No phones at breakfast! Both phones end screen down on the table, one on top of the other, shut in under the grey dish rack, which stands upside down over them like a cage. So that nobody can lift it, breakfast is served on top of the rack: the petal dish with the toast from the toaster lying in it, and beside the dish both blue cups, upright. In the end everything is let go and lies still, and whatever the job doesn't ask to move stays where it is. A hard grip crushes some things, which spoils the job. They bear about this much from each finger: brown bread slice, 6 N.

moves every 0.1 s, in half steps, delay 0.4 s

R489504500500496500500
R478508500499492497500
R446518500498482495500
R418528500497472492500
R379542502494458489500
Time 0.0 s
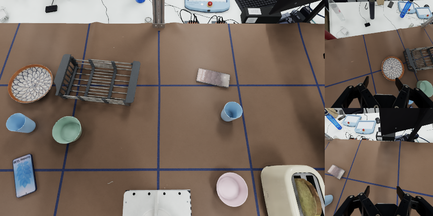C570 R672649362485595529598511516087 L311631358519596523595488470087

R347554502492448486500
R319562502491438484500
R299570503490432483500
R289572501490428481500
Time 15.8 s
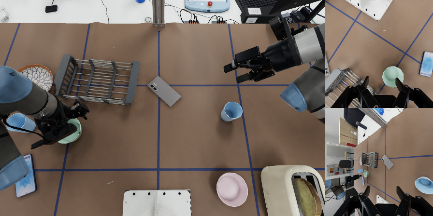C570 R553623324429571500571571500087 L419660293500600500414500449088

L316570393500514500500
L323594398499514502500
L328612402499512502500
L347620414499510502500
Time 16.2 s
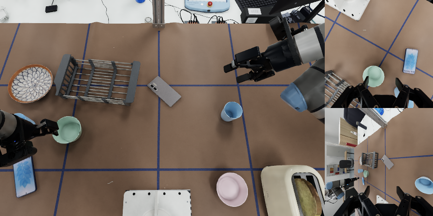C570 R553623324429571500571571500087 L394662280500600500411500455088

L364624425500510500500
L394612441500508500500
L419600455
L446578472
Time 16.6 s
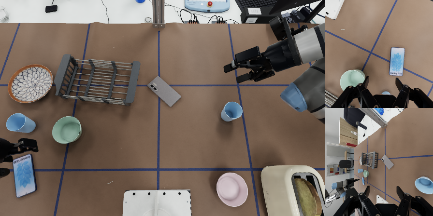C570 R553623324429571500571571500087 L374673268500600500408500460088

L466560482
L480538490
L491522496
L496512499
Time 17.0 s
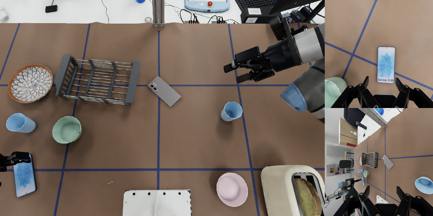C570 R553623324429571500571571500087 L361687260501600500407500464088

L498504499
hold
hold
hold
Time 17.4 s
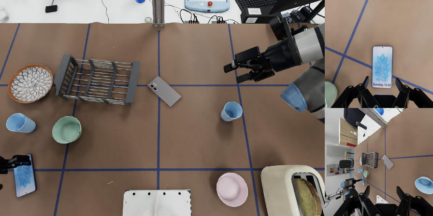C570 R553623324429571500571571500087 L358692259500600500407500464088

R488500502505500504500 L500502496
R478500502508498507500 L501506492
R446500507516494515500 L506514485
R419502509524490522500 L505522481
R376504514535486535500 L505530481500498500500
R345504516544482545500 L505534481
R315504517552478553500 L505530487
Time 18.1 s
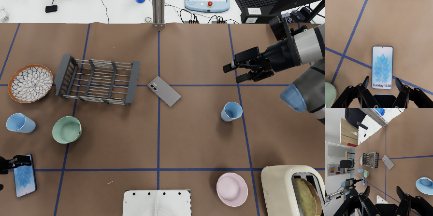C570 R552623324428570501570572501087 L358693258500600500407500464088

R295504518558476559500 L506524491
R284502518561474563500 L503516497
R278502518564474566500 L503510499
R281502517562474565500 L500506500500500500484
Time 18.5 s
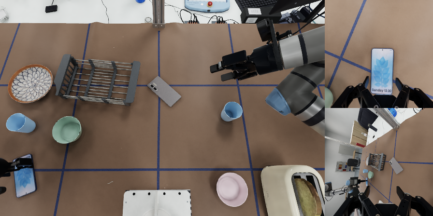C570 R539623325420560505560579515087 L358696256500600500407500463088

R285502516563476564500 L500502500500500500485
R308500513555478556500 L500502500500500500485
R330500511549480549500
R369500506538484539500 L500492500500500500491
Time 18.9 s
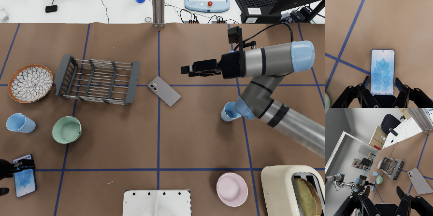C570 R514624328407536508536584541087 L359698255500600500407500463088

R399500505529488531500 L500484500
R437500503518492520500 L507464505503502499500
R463500502510496513500 L512444509503502497500
R480500501506498507500 L532422523508506490460
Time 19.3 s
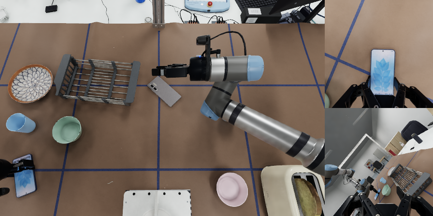C570 R492624330401513504513578561087 L359699255500600500407500463076

R489500500 L550406537511512483490
R494500500 L582396560517518472490
L607392578524524462490
L632392597530530456490
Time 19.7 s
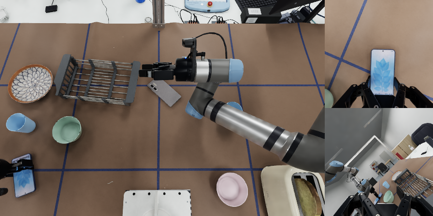C570 R480624331400501500501571570087 L360695256501600501407501464076

L649392608535534449490
L662392618536536446490
L668392620537538444490
L669392622538538442490
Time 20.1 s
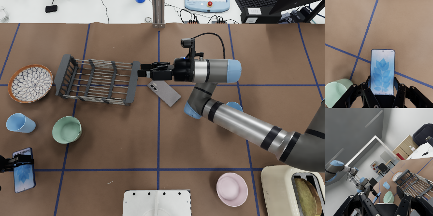C570 R480624331400500500500571571087 L368684262511599506405513470076

L669394622540538443490
L669392622540538443490
L669392622540538443490
L667392622540538443490
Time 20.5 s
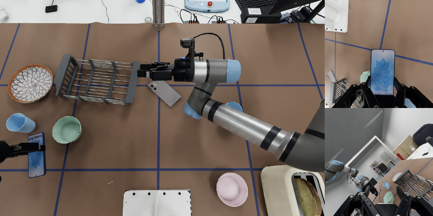C570 R479624331400500500500571571087 L387672275535592517408537487076

L667392622540540443490
L667392622540540443490
L667392622540540443490
L667392622538538442490
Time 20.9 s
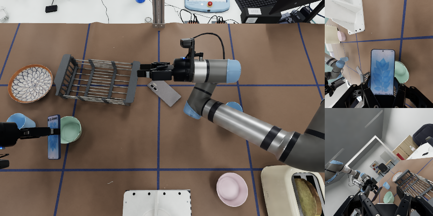C570 R479624331400500500500571571087 L408659290559578523419558509076

L666390619538538442490
L666390619538538442490
L666390619538538442490
L661392615540538443490
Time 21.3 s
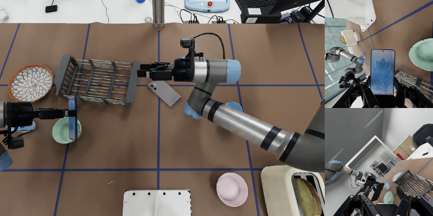C570 R479624331400500500500571571087 L426649303577560524436571529076

L657394613537538444490
L641404601535534449490
L626414590530530456490
L595432570524522466490
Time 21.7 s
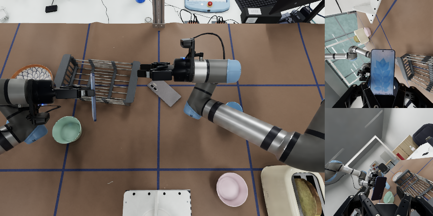C570 R479624331400500500500571571087 L449635319593532516464578551076

L571448554518516475490
L544464535511510483490
L526478521506506490490
L513486511504504495490
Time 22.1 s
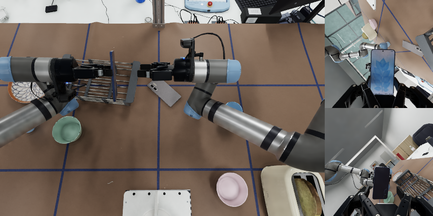C570 R479624331400500500500571571087 L465625330599512507487575564076

L505492509
L500494504
L499496504
L497498503
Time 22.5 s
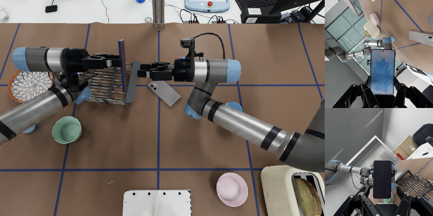C570 R479624331400500500500571571087 L474619336600501500499571570076

L497498501
hold
hold
hold
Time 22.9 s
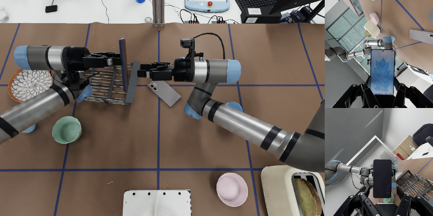C570 R479624331400500500500571571087 L474618337600500499500571571076

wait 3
R496500500
R491500501
R478500500
R466500499
R451500500
R441502498
R441502498
R443502497
R456502498
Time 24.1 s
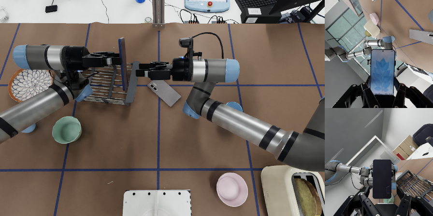C570 R478624331400500500500571571087 L474618337600501499500571571076

R467502498
R479502498
R486502497
R493502497500500500460
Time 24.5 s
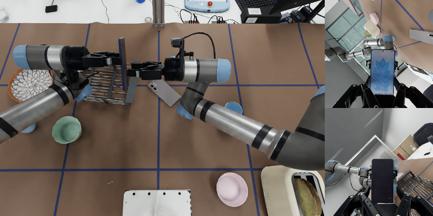C570 R471624331400500500500571571087 L474618337600500500500571571076

R495502496500500500460
R497500497500500500460
hold
R498502499500502500460
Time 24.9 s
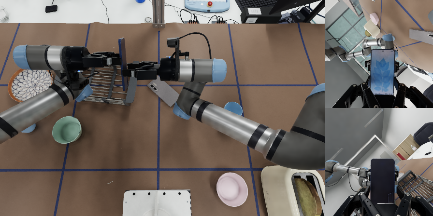C570 R468624331400500500500571571087 L474618337600500499500571571076

R498502499500502500460
R500500500500500500460 L502500501500500500514
L502500501500500500512
L491500501500500500512
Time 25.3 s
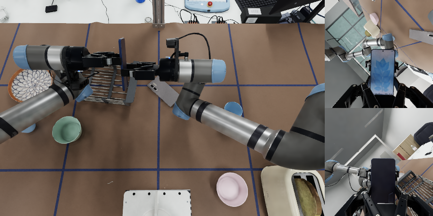C570 R468624331400500500500570571076 L474618337600501500500571571076

L483500500500500500512
R507502498 L463504501496496500512
R514500501 L444508501492492503500
R529512503500500489490 L422520502479480509460
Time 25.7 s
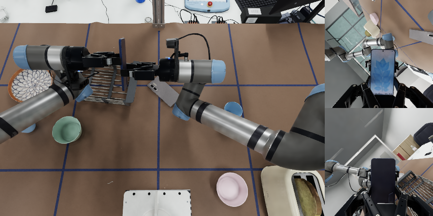C570 R467625331400500501500570571076 L474618337600500499500571571076

R545524507499500480490 L409532503468468515460
R561550513498502461490 L407550502452450524460
R575570517500500444490 L408566500438436532490
R586598523500500423490 L413582496427426538465
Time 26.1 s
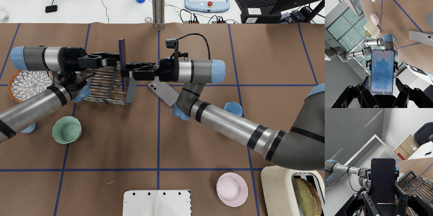C570 R467625331400500500500570571076 L472619337600500500500571570088

R591618525500500408490 L417590493419418541480
R597632527500500397490 L417596491414412544495
R599640528498500390490 L418598489411410545500
R602644529498500385490 L419600487411408545500
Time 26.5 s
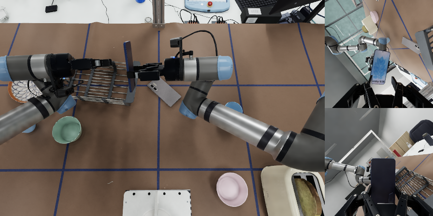C570 R474630332401514500510570571076 L460624337598511517481582554058

R605644528499500383490 L417600487411408545500
R607648529497500381490 L416600484411408545500
R611650529496500378490 L416600484411408545500
R610652526498498379490 L415600482410408544500
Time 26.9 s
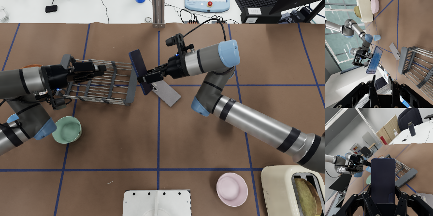C570 R482644335412548501534562571076 L452634337586534539457588517046

R605652522497498383490 L415598482410408544500
R592646517497498398490 L417596480410408544500
R579638512497498415490 L417592480410408544500
R557624507498498439490 L424590481417414542500
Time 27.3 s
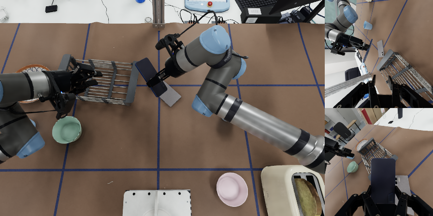C570 R494662340446584501560538570076 L442648336555569547444573460046

R539612505498498461490 L430590481422420540500
R523590502499498476490 L441584485436432533500
R513574501499500487490 L453578488447444526500
R506552500500500494490 L466562493463462518500
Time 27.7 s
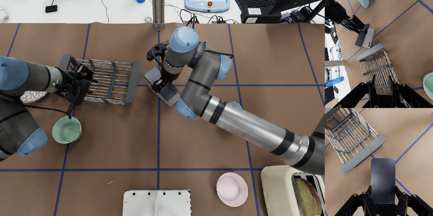C570 R504680343486599500571510570076 L433660334524592531457539419046

R503534499 L478550496476474512500
R502520501500500500514 L486532499486486508500
R502510501500500500512 L491518501494492504500
R500496500500500500512 L494510500
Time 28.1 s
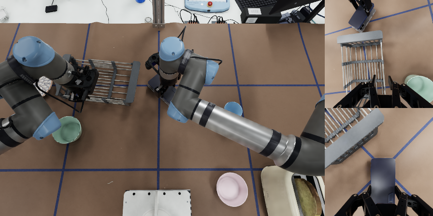C570 R508692343499600500571501570076 L426671332505600508480508402046

R500484500500500500512 L496504500
R500460500500500500508
R500438500
R502420501
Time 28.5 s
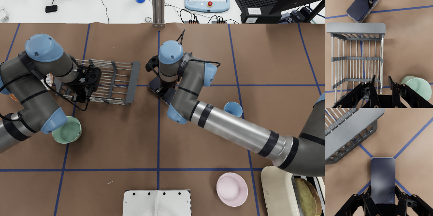C570 R508695343500600500571500570077 L424676331500600500487500401045

R504410501
R506420502
R506432502
R506454502
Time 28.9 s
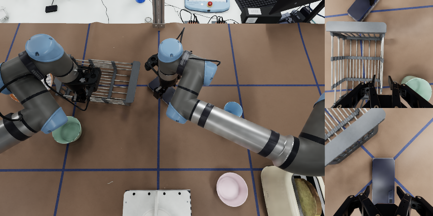C570 R507693343500600500571500571087 L424676332500600500488500401045

R506472500
R506484500
R506492500
R506496502
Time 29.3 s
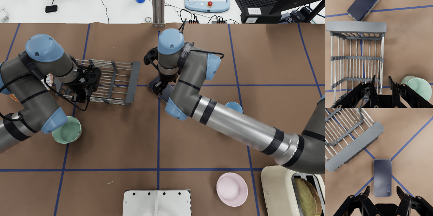C570 R507682343500600500571500571087 L423676331500600500488500401045

R506498502
R504498501
hold
hold
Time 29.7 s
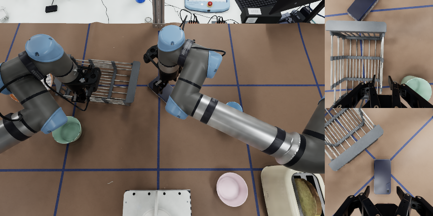C570 R507680343500600500571500571087 L423676331500600500488500401045

hold
hold
hold
R500488500499502502500 L504502500
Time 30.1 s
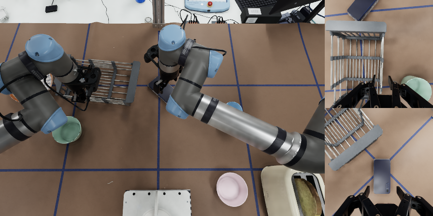C570 R508679343500600500571500570087 L423676331500600500488500401045

R500476500497502503500 L507506498
R503442499494506509500 L510514497
R505412498490510513500 L514524497
R509368495486516520500 L513534494
R510332495481522527500 L513542494
R513302494479526531500 L510546495
R514282492476528534500 L508550497
R516272493475528535500 L505550498
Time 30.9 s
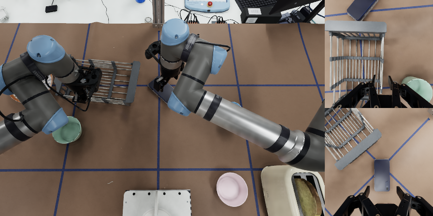C570 R508673343497600498572504569087 L424677331500600500488500401045

R516266491475528537500 L503550499
R516266491475528537500 L503548499
R514266491475528537500 L503544499
R514288492477526532500 L503534499
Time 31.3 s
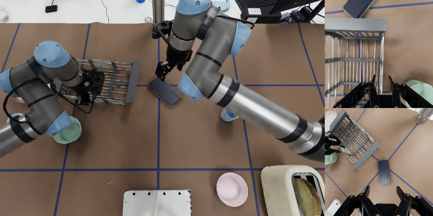C570 R510651342484598490578518560087 L425683331500600500488500401045

R511310494480524529500 L503528499
R509352495485518522500 L503518499500500500460
R504384495489514517500 L503510499500500500460
R503426497493508512500 L503506499500500500460
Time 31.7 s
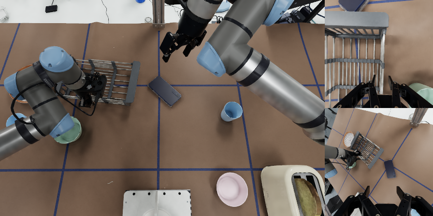C570 R512623342468593483580536548087 L425688331500600500488500401045

R501454498495504507500
R498474499 L501502498500500500463
R498486499 L501502498500500500477
R498492499 L501502498500500500492
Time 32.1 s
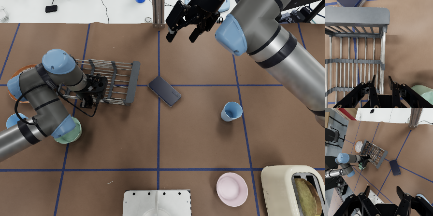C570 R513604341457588480579548538087 L425690331500600500488500401042

R498496499 L501500498500500500494
L501500498500500500495
L501500498498500499495
L501492498
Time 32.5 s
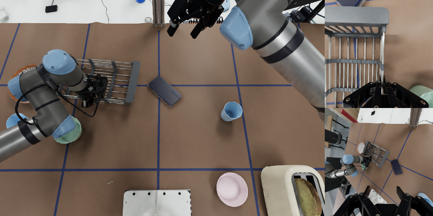C570 R513600341455587479579550536087 L425691331500600500488500401006

L501484498
L503462499500502500495
L504440501
L520416504509508493495
L535400503517516490495
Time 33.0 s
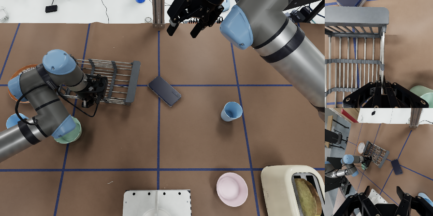C570 R513600341455587479579550537087 L426691331500600500488500401006

L563398503530528479495
L589400503540538470495
L620408502551552462495
L643418498560560457495
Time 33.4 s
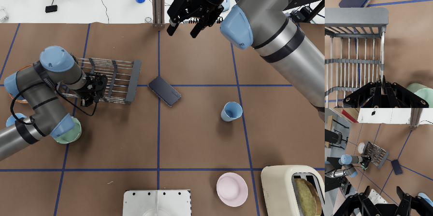C570 R513600341455587479579550537087 L426686330500600500487500401006

L658424498566566453495
L665426496569568450495
L669426496570570448495
L670426494572572447495
